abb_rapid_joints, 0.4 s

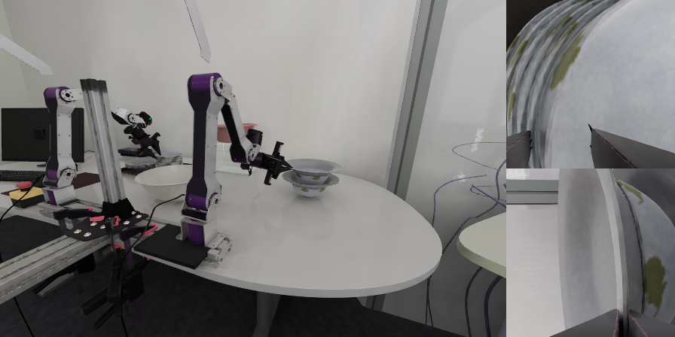R joints -5 98 36 41 37 104, 402 -431 136, 69 -66 -31, -22 22 -95, 3. L joints 2 101 68 -23 5 -83, 442 292 123, 56 -6 -82, 82 -9 57, 27. Camera -372 -583 348, 90 36 -27, 37 -93 0
T_ROB_R: MoveAbsJ [-5.1,97.9,35.6,40.9,37.4,103.8], vmax, fine, tool0;
T_ROB_R: g_MoveTo 3.4;
T_ROB_L: MoveAbsJ [1.9,101.2,68.3,-23.5,5.3,-82.6], vmax, fine, tool0;
T_ROB_L: g_MoveTo 27.4;

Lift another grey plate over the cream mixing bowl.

T_ROB_R: MoveAbsJ [-5.1,92.9,37.4,34.9,37.2,102.6], vmax, fine, tool0;
T_ROB_R: g_MoveTo 0.0;
T_ROB_L: MoveAbsJ [1.9,101.5,69.3,-24.6,5.2,-82.6], vmax, fine, tool0;
T_ROB_L: g_MoveTo 28.1;
